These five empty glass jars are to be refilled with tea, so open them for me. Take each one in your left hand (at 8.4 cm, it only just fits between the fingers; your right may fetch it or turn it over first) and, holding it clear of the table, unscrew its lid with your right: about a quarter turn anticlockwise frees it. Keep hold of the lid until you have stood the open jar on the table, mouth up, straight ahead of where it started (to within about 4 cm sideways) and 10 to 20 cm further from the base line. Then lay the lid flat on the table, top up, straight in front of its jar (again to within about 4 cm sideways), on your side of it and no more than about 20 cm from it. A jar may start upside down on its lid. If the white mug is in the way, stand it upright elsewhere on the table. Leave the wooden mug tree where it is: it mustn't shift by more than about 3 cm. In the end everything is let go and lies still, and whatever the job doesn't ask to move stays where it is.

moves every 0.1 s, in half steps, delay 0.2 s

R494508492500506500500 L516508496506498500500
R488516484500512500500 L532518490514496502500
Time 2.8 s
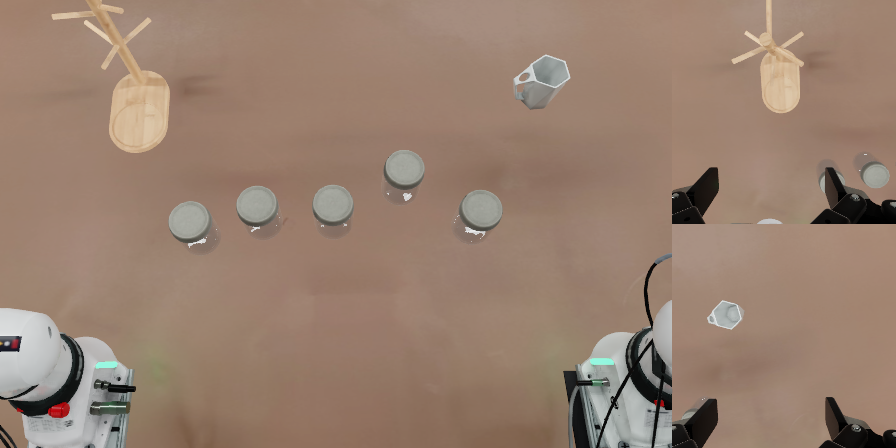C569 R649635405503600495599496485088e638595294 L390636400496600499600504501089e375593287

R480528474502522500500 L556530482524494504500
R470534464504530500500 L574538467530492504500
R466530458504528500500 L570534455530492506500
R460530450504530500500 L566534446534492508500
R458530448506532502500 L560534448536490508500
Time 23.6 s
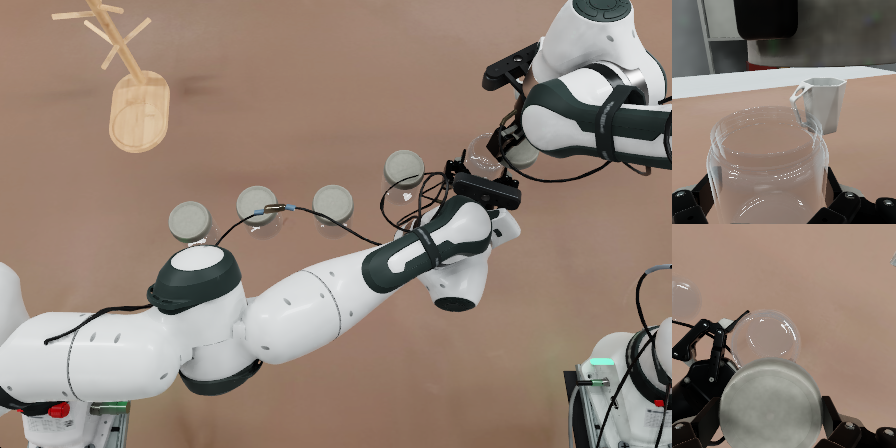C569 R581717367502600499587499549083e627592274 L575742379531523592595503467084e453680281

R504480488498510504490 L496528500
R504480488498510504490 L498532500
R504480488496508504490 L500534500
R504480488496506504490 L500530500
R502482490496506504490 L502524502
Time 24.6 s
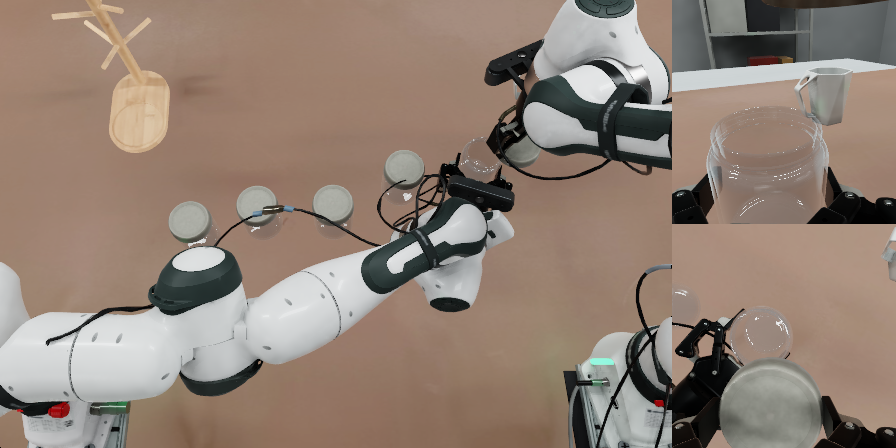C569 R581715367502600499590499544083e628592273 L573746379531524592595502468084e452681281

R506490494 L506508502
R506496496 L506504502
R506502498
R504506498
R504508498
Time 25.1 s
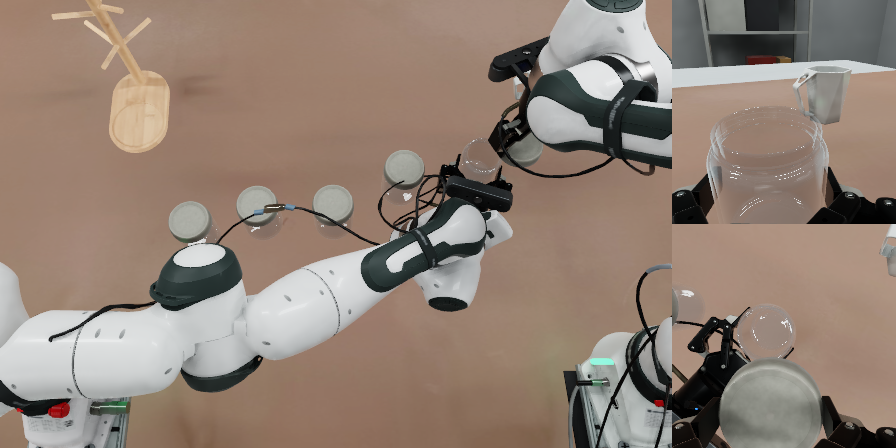C569 R581712366500600499591500542083e628592270 L574748379532524592594500467084e452683282

R502506498
hold
hold
R496500504
R496500504
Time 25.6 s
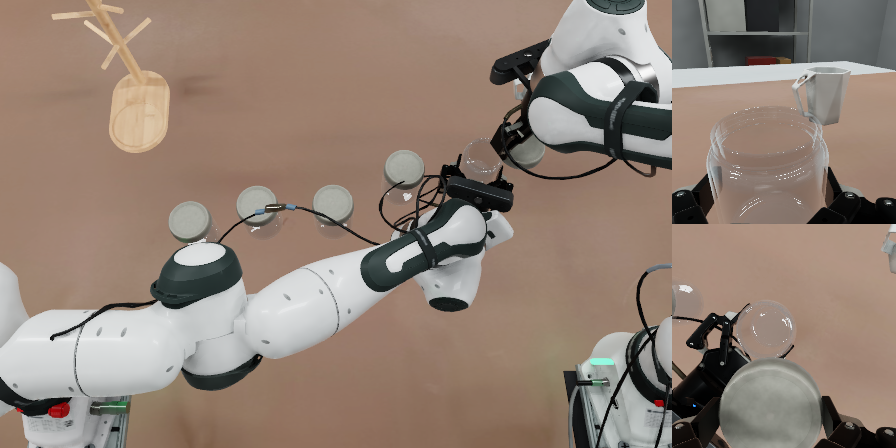C569 R582713365501600498590500543083e628592270 L574748379532523592594500467084e452683283

R496500504
R498500504
hold
hold
hold
hold
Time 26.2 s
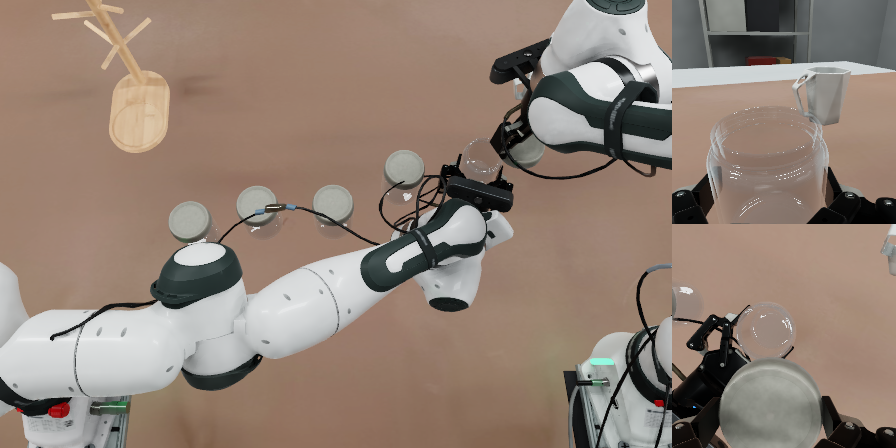C569 R582713366500600498590500543083e628592270 L574748379532523592595500467084e452683283

L492500500500500502514
L488500502500500502505
R498504496500508500490 L478496492500500502505
R496508490500514500490 L468494482
R494514482500528500490 L466488462
R492520474500540498490 L464484444
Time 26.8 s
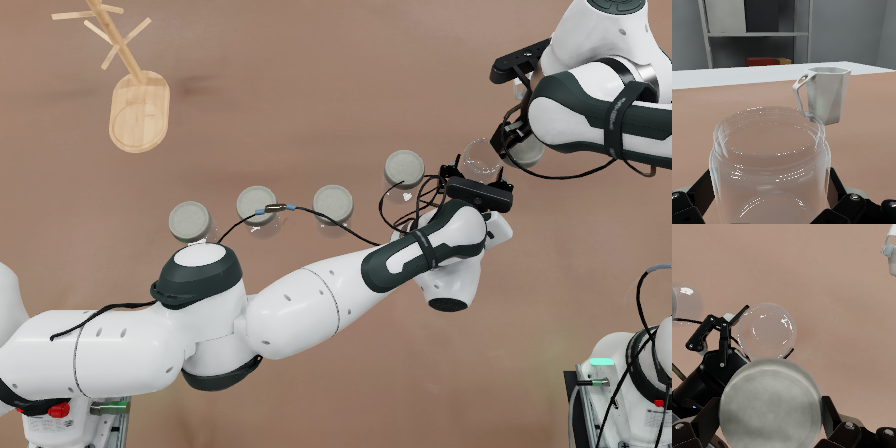C569 R582713366500600498590501543083e628592270 L574748379532523592594501467089e452683281

R490524466500548498490 L466482434
R488526462500554496490 L465484430
R490526460502558496490 L461488428
R492524460502560496490 L457490428
R496520462502556496490 L451494422
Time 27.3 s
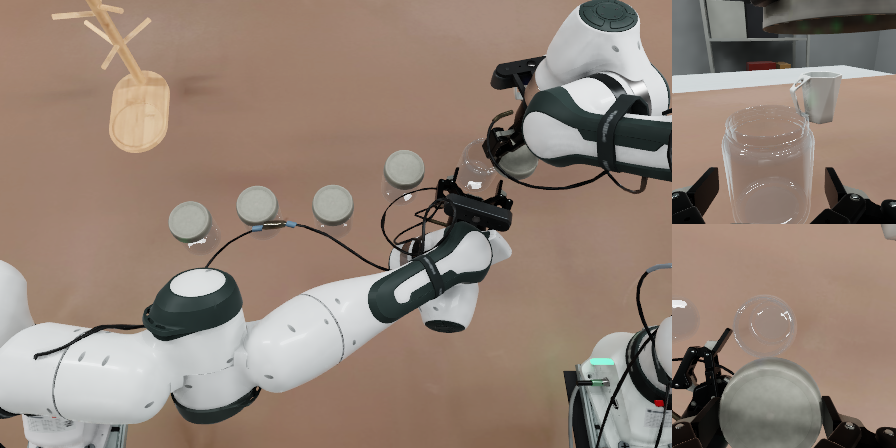C569 R580718361499600497598501520083e627592270 L572745369532521592594501467089e453675270

R500516466502550496490 L445496416
R500512472502544498490 L443496418
R500512474504542498490 L433496418496494500500
R498512474504542498490 L425494421496490500500
R498512472502542496490 L419494421496488500500
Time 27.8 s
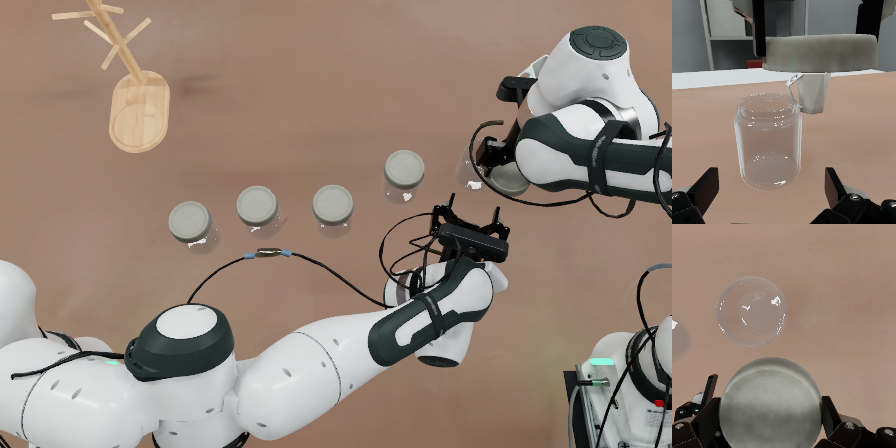C569 R578722355499600497599501490083e626592267 L567744353533522592594501466089e452667256

R498514470502544496490 L400496445496478502500
R498514472502546496490 L384500469494470502500
R498512474502542496490 L382508489490464500500
R498514474502542496490 L380514509488460500500
R496514472504544496490 L380516523486458500500e490472488
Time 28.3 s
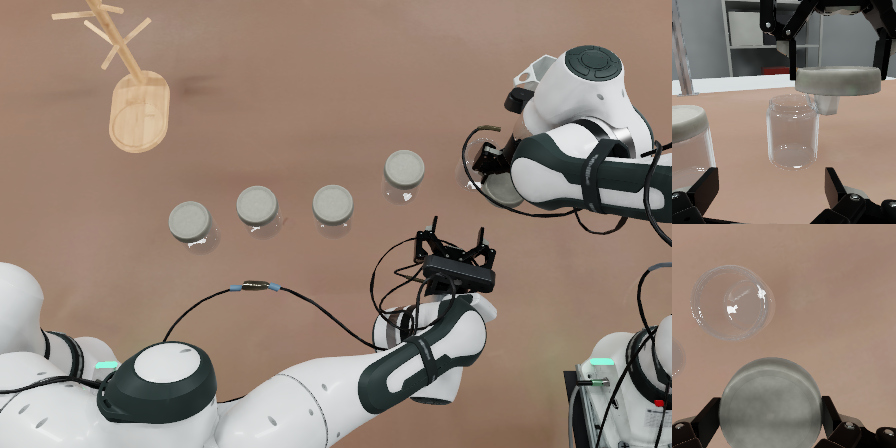C569 R577726350499600497594500466083e625592266 L556741342524518595597501475089e449661245

R498512474504542496490 L394516525486462502500e492478494
R496514470504546496490 L402518533488466504500
R496516468502550496490 L410516539490468504500
R496528464502556496490 L430518541490476504500
R496538464502558496490 L450520540490484504500
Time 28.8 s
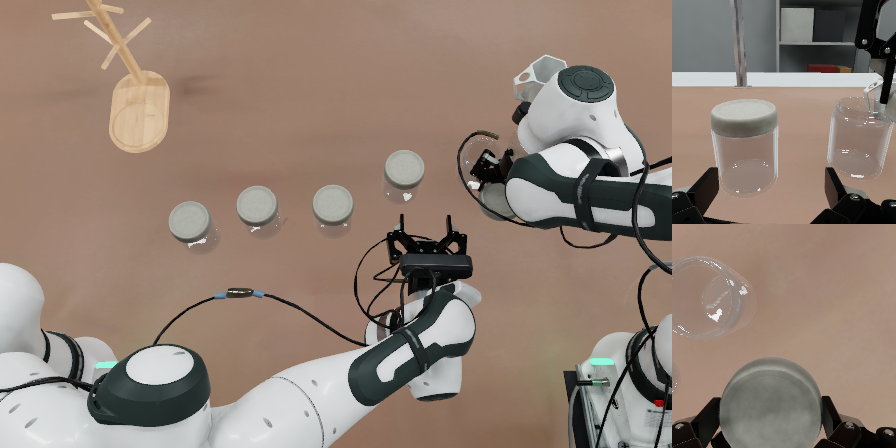C569 R575729346499600497582499443083e624593264 L539741347503520598600499498089e448658244

R498560472504546496490 L468520526488492504500
R498580480502532498490 L476520512490494504500
R494596484500522500490 L482520500490496504500
R492580490496514500490 L486520494490498504500
R486580492494508502490 L486520494490498504500
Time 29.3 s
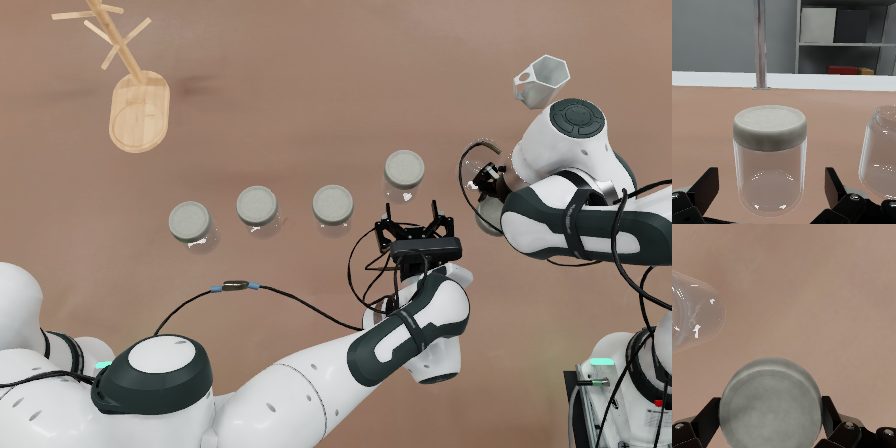C569 R575737341500600501564501423083e622593266 L534741353495520598600498505089e449658246

R482572494494506502490 L486520494490498504500
R480568496494504502490 L488516494490498504500
R478554492494504504490 L490512496494500502500
R476548492494504504490 L494504498
R478538496494504504490 L496498498
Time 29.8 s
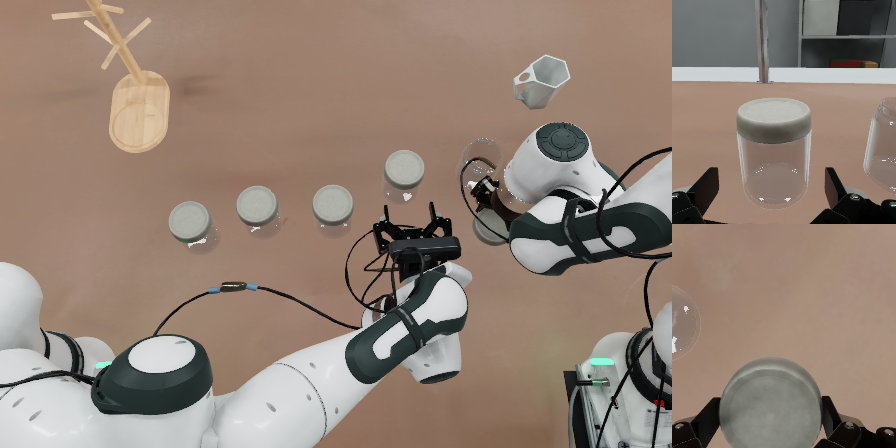C569 R577750341502600501561500421083e621594283 L533743353494523597600500506089e449658246

R480534500 L498494498
R480530500 L498492500
R480528498 L500494500
R478528496
R478528494
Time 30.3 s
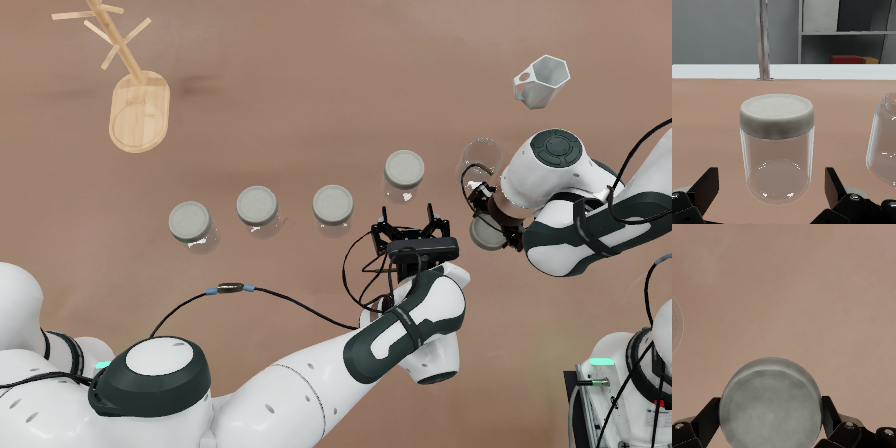C569 R577756340501600499561499421083e624596296 L532743352494524597600500506089e448657246

R480526494
R480522496
R482516496
R482512498
R484508498
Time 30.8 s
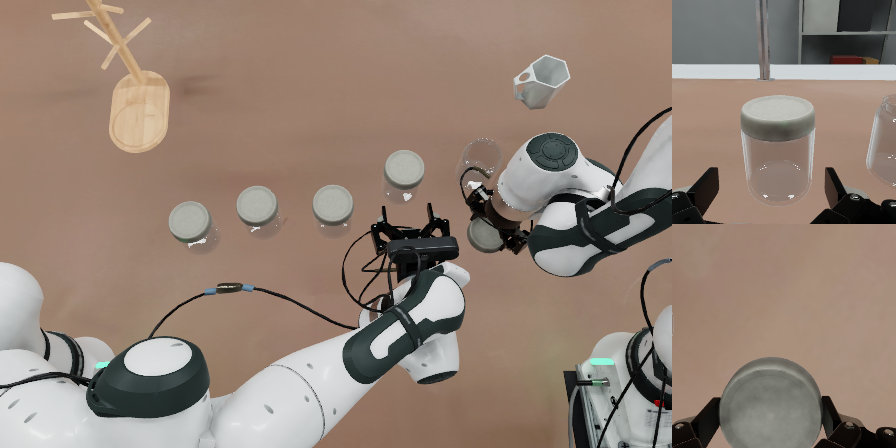C569 R576759340500600499561499420083e624598301 L532743352494524597600500506089e448657246

R484508498
R484508496
R486508496
R490506496
R496504500
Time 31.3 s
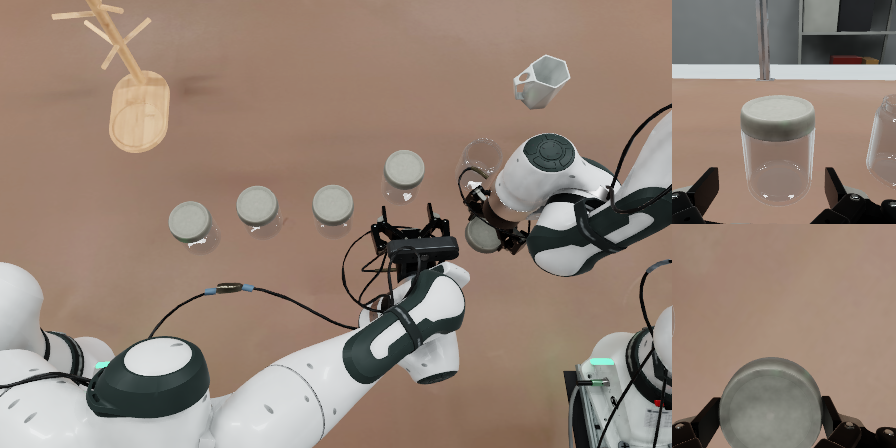C569 R575760340500600499560499420083e624599302 L532743352494524597600500506089e448657246

hold
hold
hold
hold
hold
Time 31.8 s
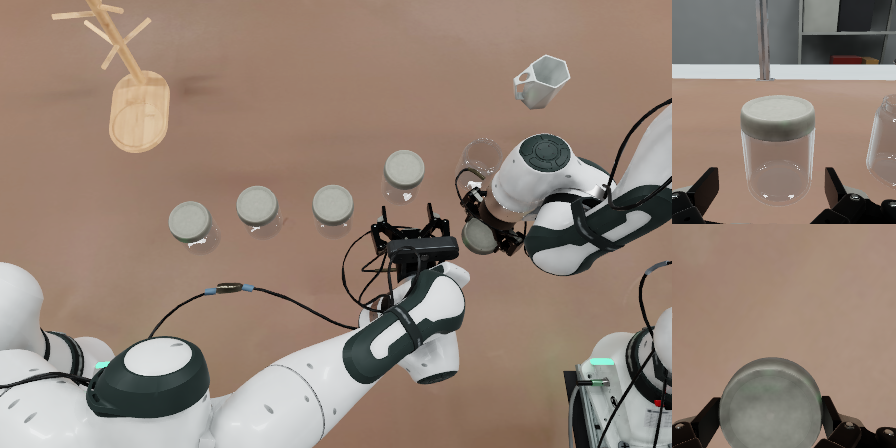C569 R574761340499600498560499420083e624599304 L532743352494524597600500506089e448657246

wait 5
R504498500502500500514 L506506516
R504498500502500500506 L510508530
R502488500502500500506 L514512546
R502480500 L518514558
R502470500 L518514562
R504464498 L518514562
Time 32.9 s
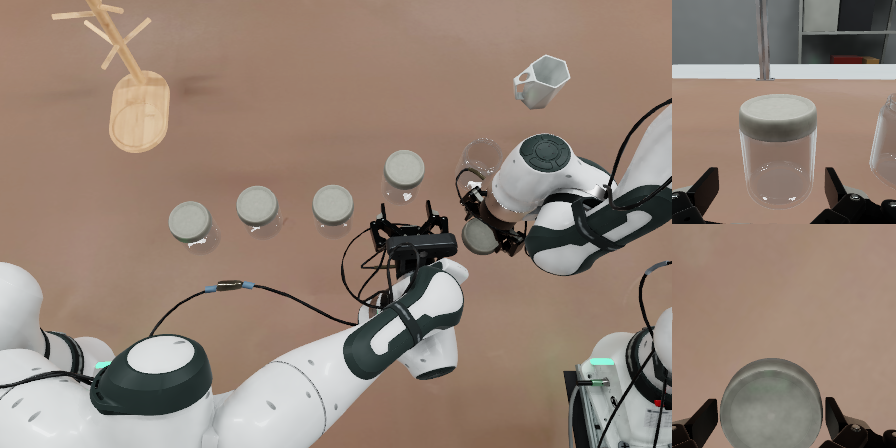C569 R574761340499600498560499420088e624599303 L531744355494524597600500506089e449658247

R510450496 L516512558
R516440492502496496500 L514510556
R520422492502494494500 L512508554
R524406494506494492500 L510506552
R524422496508494492500 L510502540
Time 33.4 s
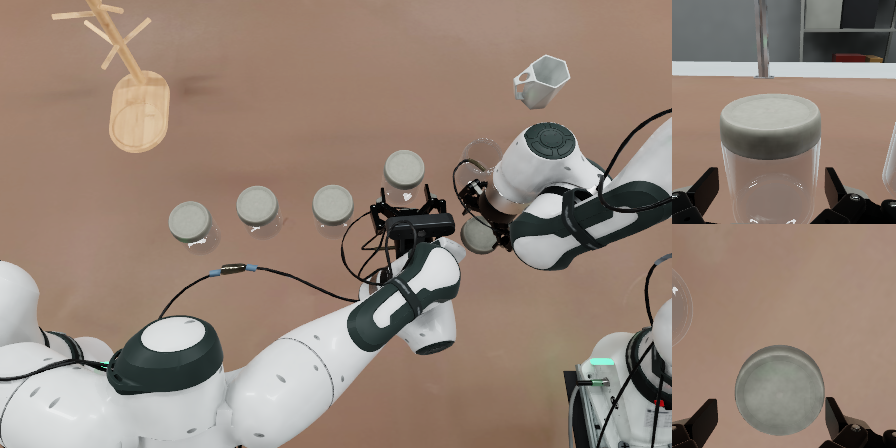C569 R571754340496600496558499419088e623596295 L532748365493525597600500507089e451662253

R518414498508494494500 L506500532
R510410496506496496500 L502498526
R508416494 L500496522
R494414514 L500496516
R480414530502494502500 L502496514
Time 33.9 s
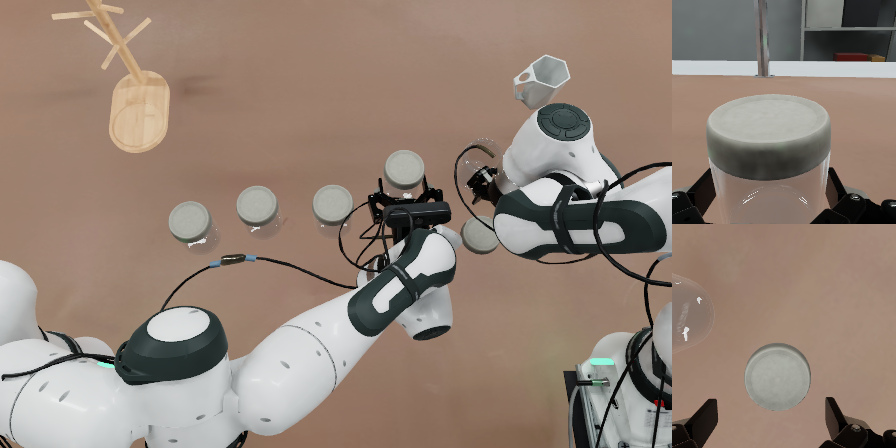C569 R574740341500600498559498419088e620593270 L531749371493525597600500507089e452664256

R474426532500494504500 L502494510
R464440546498492504500 L502494510
R460454558496492504500 L502494510
R464466560496492502500 L502494510
R456474568494494504500 L502494508500502500460
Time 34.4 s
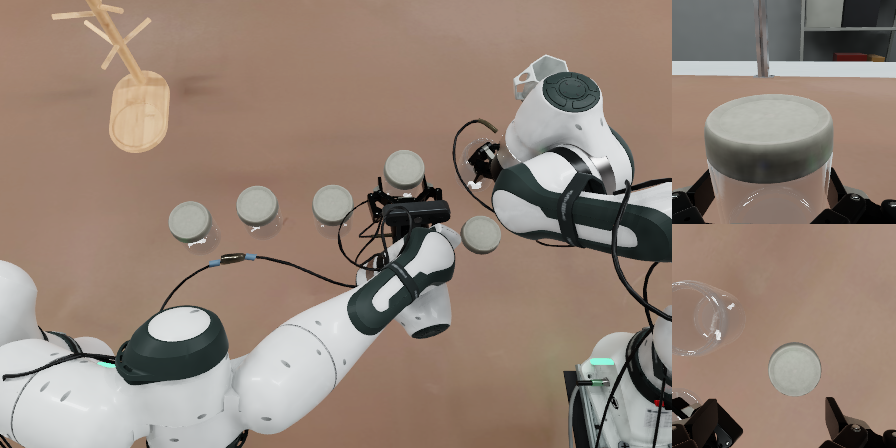C569 R571726347501600501559500419088e620594260 L531750372493525597600500507089e452664256

R447480572492496504500 L502494506500502500460
R444486566490496504500 L502496504500500500460e500504496
R438486568490498504500 L500496500500500500460e500504496
R435484572490498504500 L500496500500500500460
R440486564490498504500 L498496498500498500460
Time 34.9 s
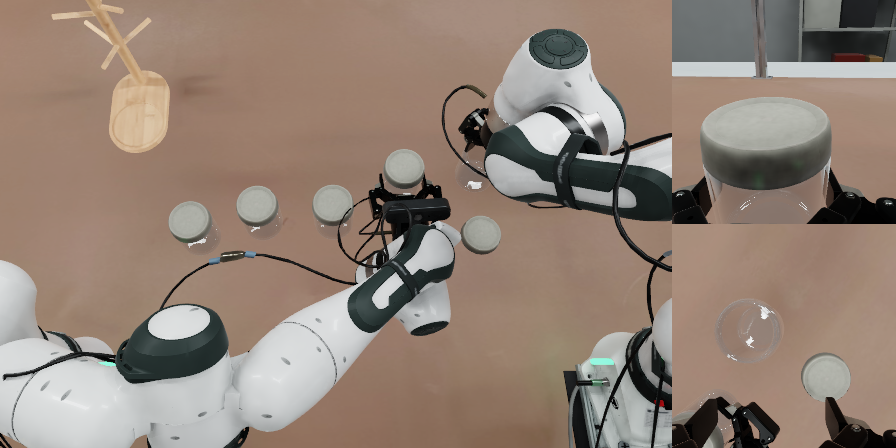C569 R566719360502600504562502421088e620593269 L531749373494525597600500506085e452664257

R438484568490496506500 L498482498
R435482570490496506500 L498468498
R440482564492498506500 L498462498
R436480568492498506500 L496452514
R435480572492498506500 L494446530
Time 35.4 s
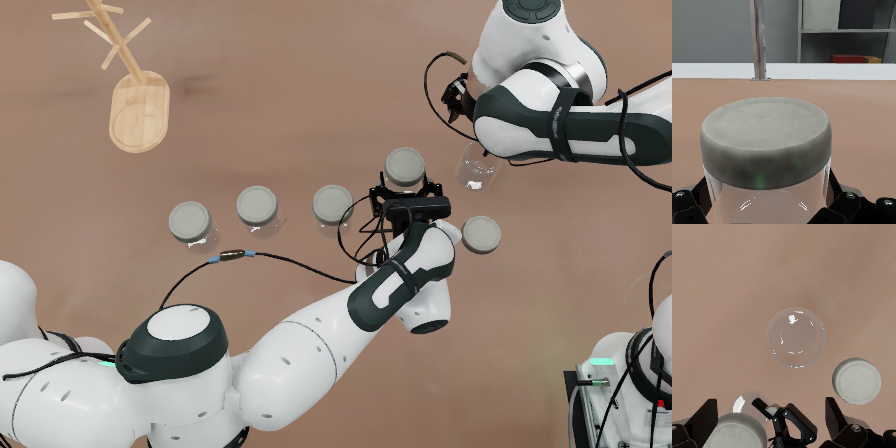C569 R559715373502600503563501422088e622594285 L531748374495524597600500505085e452664257

R440482566490498504500 L490448536
R440484564490496506500 L488458558
R438486564490496506500 L485470574494496500490
R438486566492496504500 L485480586494498500490
R438484568492498504500 L491484594
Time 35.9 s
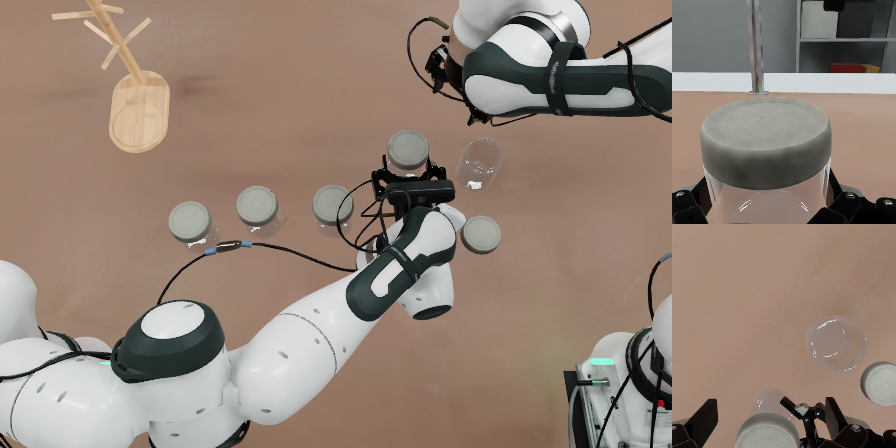C569 R552710386502600503564501423088e625598300 L532740381495522597600500505085e452662259

R435484570492498504500 L499482598
R436486568492496504500 L507478592
R438502568492496504500 L513478586e504522560
R440516562492496504500 L517480574e502526552
R444528554492498504500 L518486560
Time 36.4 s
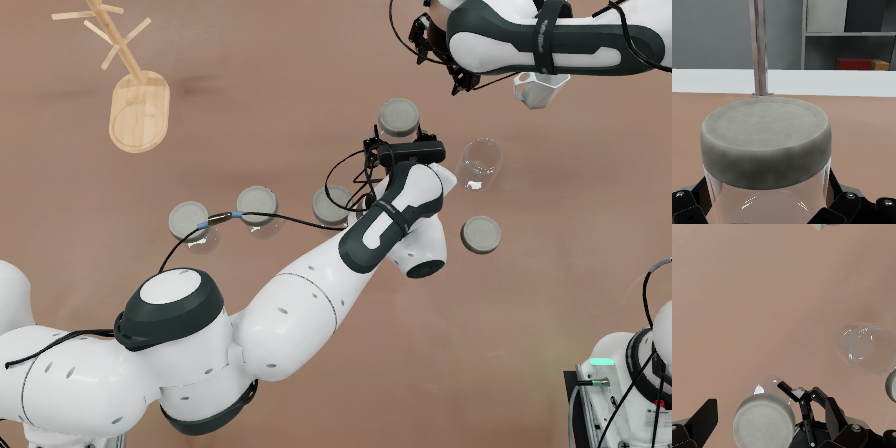C569 R544705399501600503565502424088e624604313 L528738398493525597600500507085e453662268

R454528538492498502500 L518494540
R462534522492498502500 L516498528
R470534510494498502500 L516498520
R474534504494498502500 L514496518
R478530502 L512494518
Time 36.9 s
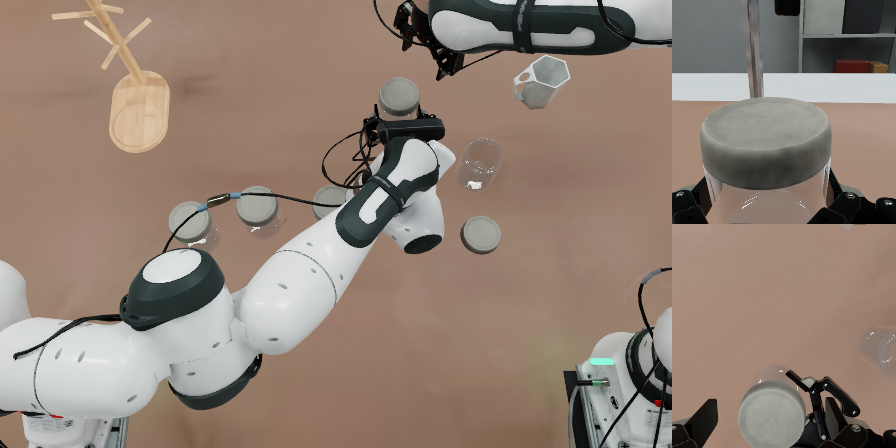C569 R539708408501600502566501425088e621611323 L529736407494524597600501506085e453664275

R476528502 L510494520
R476524502 L508494518
R476524502 L508496516
R476526500 L508496512
R478528500 L510498510
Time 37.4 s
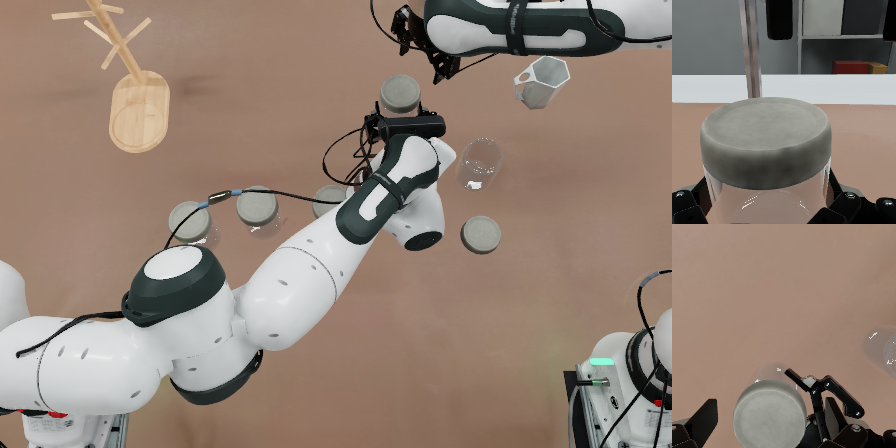C569 R538712408502600501566500425088e620614325 L529735409495524597600501505085e453665276

R478524502 L510498508
R478520500 L510496508
R478516500 L508496508
R478512500 L504496508
R478512500 L500498504
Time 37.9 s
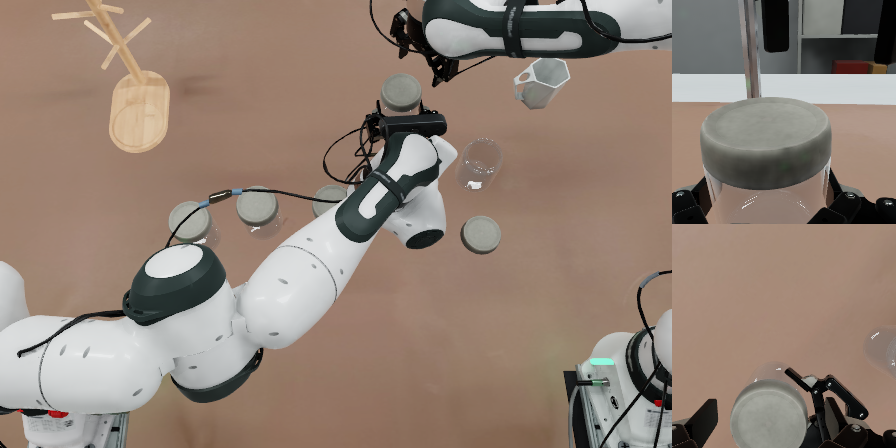C569 R538714408502600501566499425088e620614326 L530735409495524597600500505085e453666277

R478512500
R480512500
R486508502 L498498498
R492504502 L496498498
L496498498
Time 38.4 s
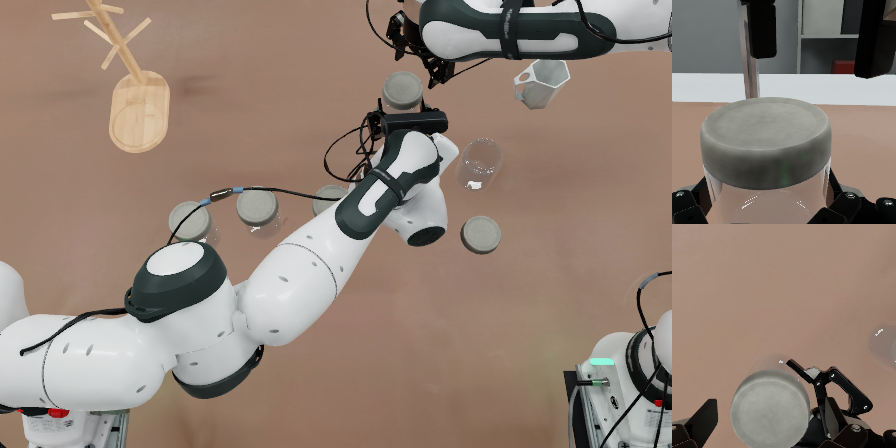C569 R536715408501600500566500425088e620615326 L531735410495524597600500505085e453666278

L496498498
R502496500 L498498498
R502496498
R504498496
R504498496
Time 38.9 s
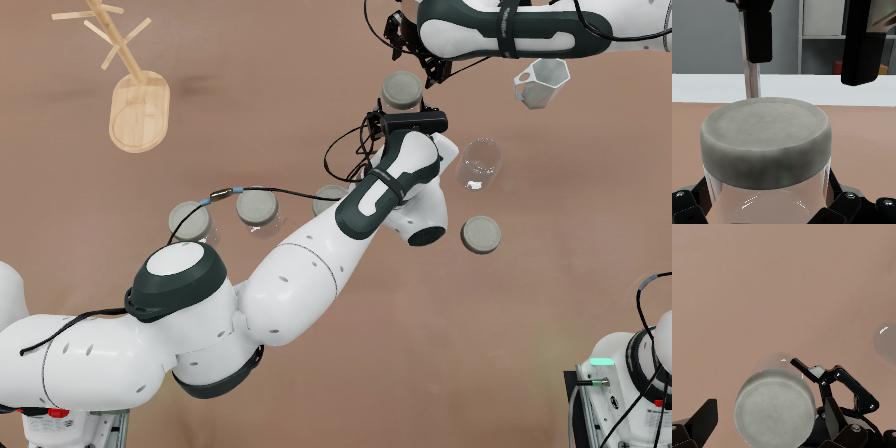C569 R535715409500600500566500425088e619616327 L530735410494524597600500506085e453666278

R504498496
R504498496
R504498496
R504498496
R504498496
R504498496
R506514500
R508528502502500500500
R508540504
R504548504
R498552502
R490552500
R488540502
R482530498
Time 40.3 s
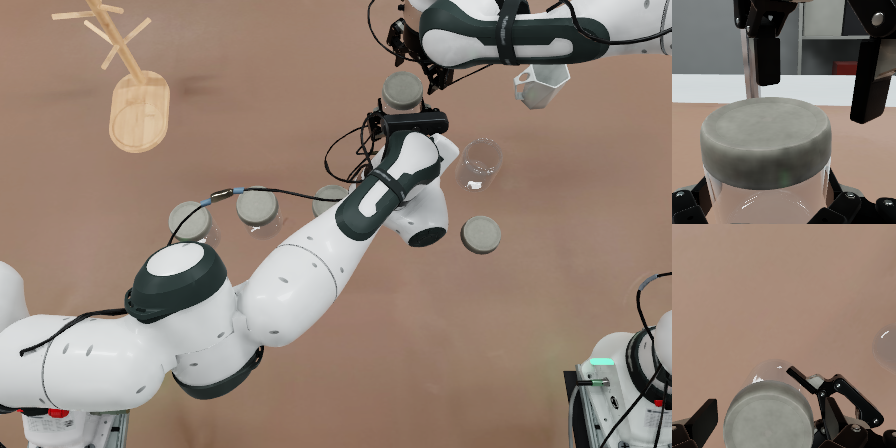C569 R537721408500600500566500425088e619617328 L531735410494524597600500506085e453666278

R480520496
R482514496
R480512494
R480510494
R482510494
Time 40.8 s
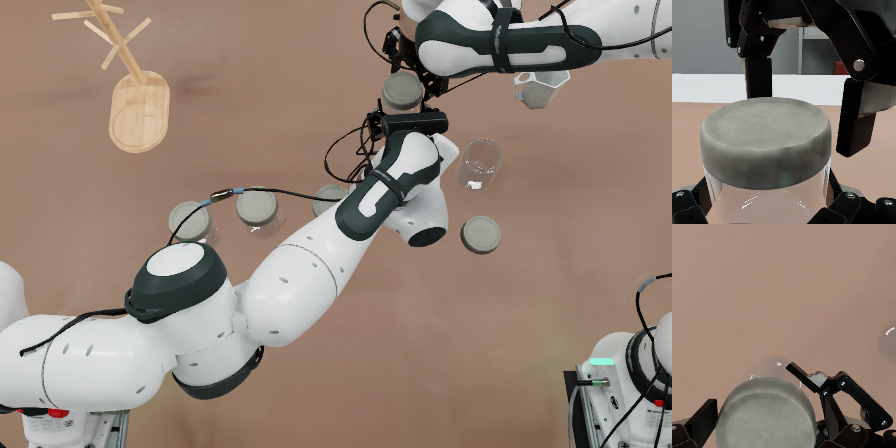C569 R535724407500600500567500426088e618618329 L530735410494524597600500506085e453666278

R482510494
R482508492
R484508494
R488508496
R492508500
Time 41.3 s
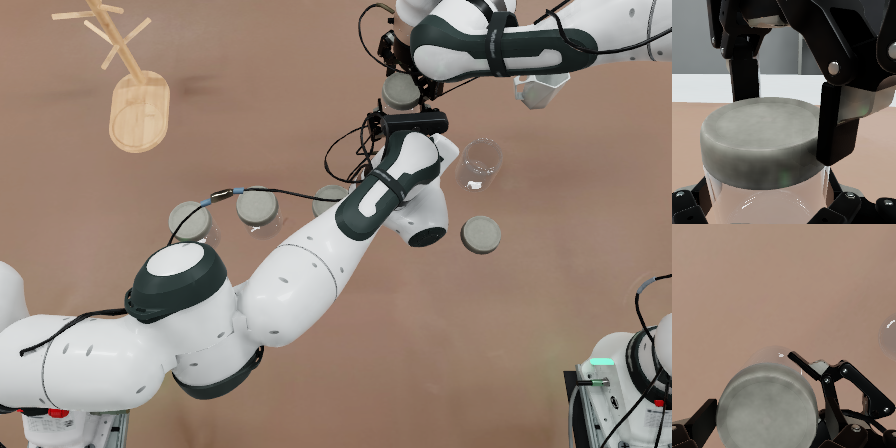C569 R532724405500600500567500426088e617618328 L530735410494524597600500506085e453666278

R494508502
R496508502
R496508502
R496508502
R498506502
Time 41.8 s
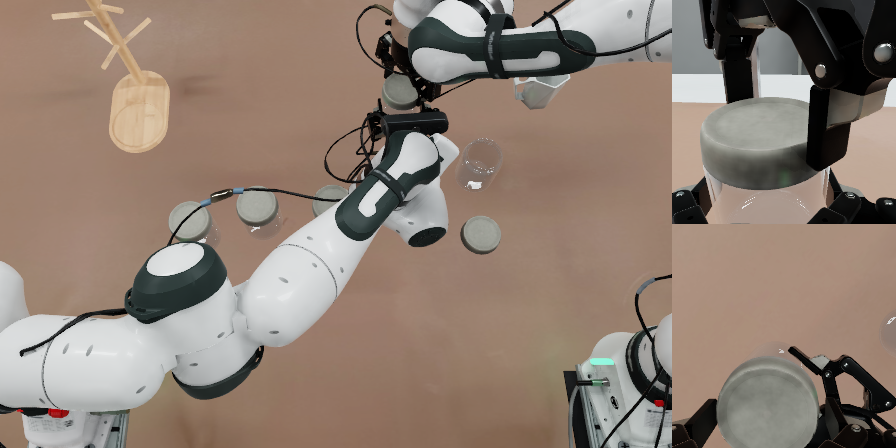C569 R531724404500600500567500425088e617618328 L530735410494524597600500506085e453666278

R498504502
hold
hold
hold
R500502502502500500460
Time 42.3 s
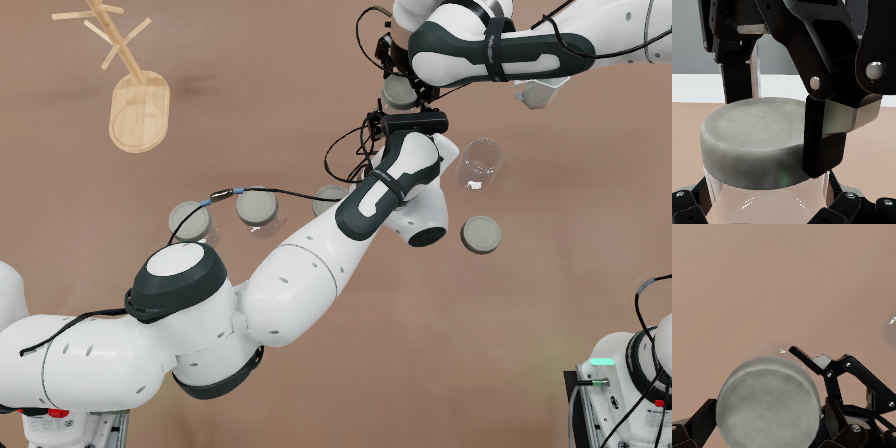C569 R531725404500600501566501425088e617618328 L530735410494524597600500506085e453666278

R498502502502500500460
R498502502500500500460
R502502498500500498460
R502502498500472498460
R502502498500442498460
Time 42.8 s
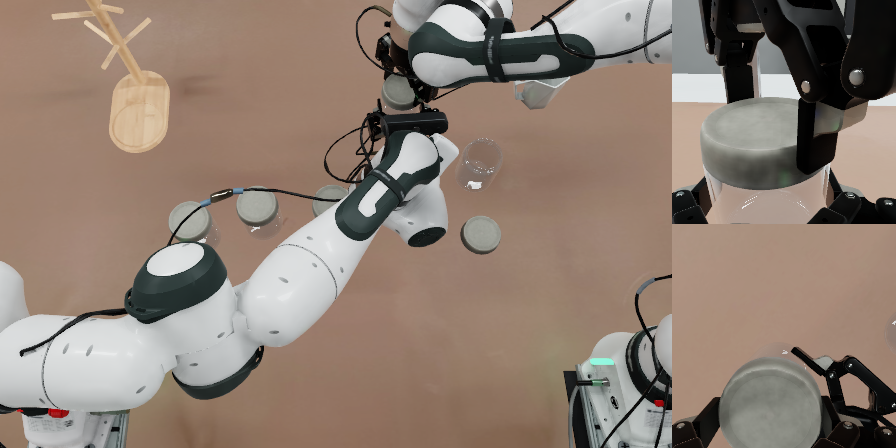C569 R531725405499600502566502425082e617618328 L530735410494524597600500506085e453666278

R502502498500404498490
R502502498498376498490
R504502496496360496490
R506502496496356496490 L504498498
R506502496496358496490 L504498498
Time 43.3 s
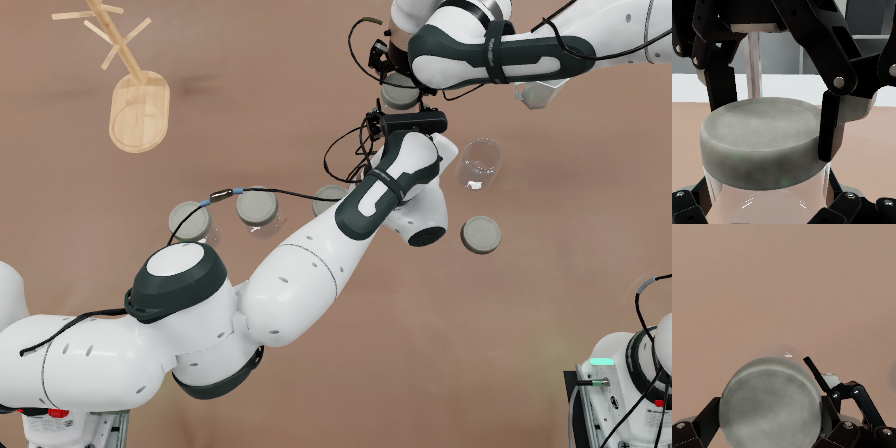C569 R530725405500600504592501460082e618618329 L530735410494524597600500506085e453666278

R506502498494358496490
R506502498494358496490
R504502498494358496490
R504500500494376498490 L500496500
R504500502494394498490 L500496502
